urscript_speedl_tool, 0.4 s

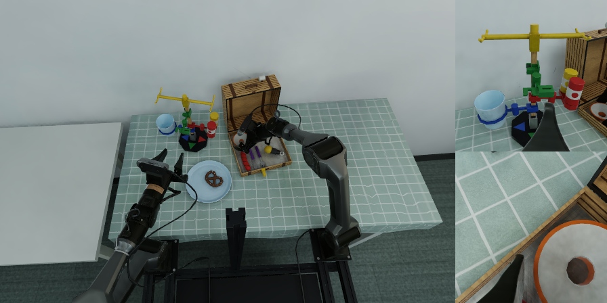R 40 947 598, -57 77 29, 46 1 89, 89. L -189 721 401, 25 14 96, 96 5 -26, 49. Camera 981, -2 87 50, 100 2 0

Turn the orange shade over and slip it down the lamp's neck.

speedl(in_tool([0.001, 0.001, 0.001, 0.00, -0.01, 0.02]), a=5) # right
rq_move(132) # right
speedl(in_tool([0.000, 0.000, 0.000, 0.00, 0.00, 0.00]), a=5) # left
rq_move(127) # left
